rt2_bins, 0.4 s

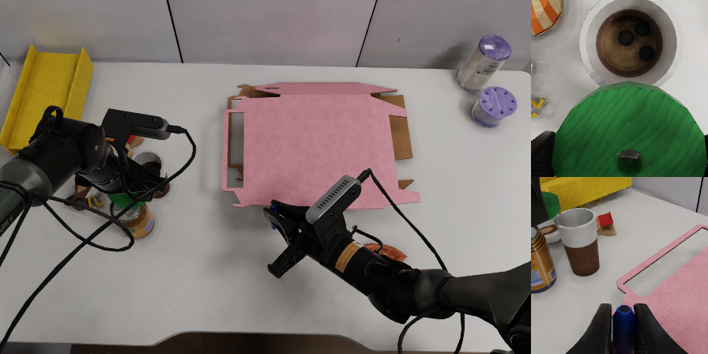R 260 -15 163, 62 73 -30, 75 -66 -7, 11. L 315 229 140, 17 -4 -99, -24 -97 0, 77. Camera 10 5 863, 40 -1 -91, 0 -100 1

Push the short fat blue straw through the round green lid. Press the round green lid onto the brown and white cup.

0 119 140 132 131 117 138 255 128 128 128 128 128 128 87
